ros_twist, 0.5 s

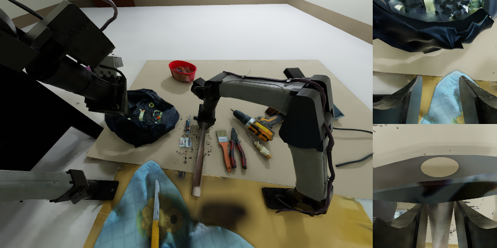R 304 -74 28, 3 6 -100, -14 -99 -6, 29. L 228 229 242, 46 1 -89, -1 -100 -1, 42. Camera 15 -2 510, 53 4 -85, 4 -100 -2

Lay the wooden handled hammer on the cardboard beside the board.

right_twist: {linear: {x: -0.002, y: 0.001, z: 0.000}, angular: {x: 0.01, y: 0.01, z: 0.01}}
right_gripper: {position: 0.000}
left_twist: {linear: {x: 0.000, y: 0.000, z: 0.000}, angular: {x: 0.00, y: 0.00, z: 0.00}}
left_gripper: {position: 0.042}
